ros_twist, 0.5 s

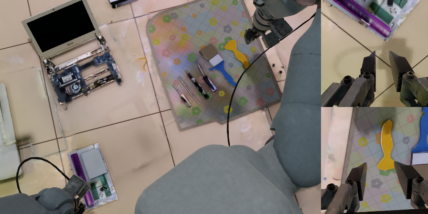R 336 -547 144, 0 -1 -100, -1 100 -1, 40. L 222 277 146, 0 0 -100, -94 -35 0, 18. Camera 102 27 1467, 17 -12 -98, -58 -81 0

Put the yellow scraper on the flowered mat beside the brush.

right_twist: {linear: {x: 0.001, y: -0.001, z: 0.001}, angular: {x: 0.00, y: 0.00, z: 0.00}}
right_gripper: {position: 0.040}
left_twist: {linear: {x: 0.000, y: 0.000, z: 0.000}, angular: {x: 0.00, y: 0.00, z: 0.00}}
left_gripper: {position: 0.018}
